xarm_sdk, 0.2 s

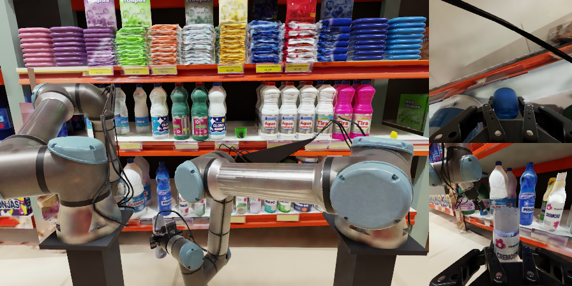R 368 287 225, 77 58 -26, 60 -80 0, 48. L 581 597 215, 44 -16 -88, 35 94 0, 54. Camera -553 -1 866, 97 5 -25, 4 -100 -2
right.set_servo_cartesian([367.7, 287.0, 224.6, 179.9, -74.7, 37.0])
right.set_gripper_position(463)
left.set_servo_cartesian([581.5, 597.5, 214.6, 179.8, 28.1, 159.3])
left.set_gripper_position(525)

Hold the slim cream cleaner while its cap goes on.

right.set_servo_cartesian([367.4, 286.9, 222.5, 179.5, -74.5, 37.5])
right.set_gripper_position(69)
left.set_servo_cartesian([581.5, 597.5, 214.5, 179.8, 28.1, 159.3])
left.set_gripper_position(140)
